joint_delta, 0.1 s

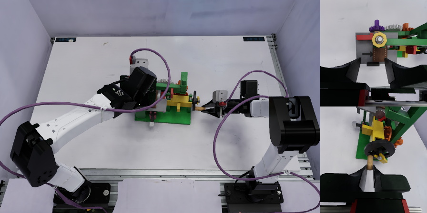R joints 0 101 40 5 -71 -70, 324 -154 65, 17 95 -27, 96 -10 25, 16. L joints -44 85 68 -34 -27 -29, 321 93 177, 71 -7 -70, -9 -100 1, 72. Camera -155 3 955, 48 2 -88, 0 -100 -2

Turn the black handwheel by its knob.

R492531523515474484484 L500500500500500500501
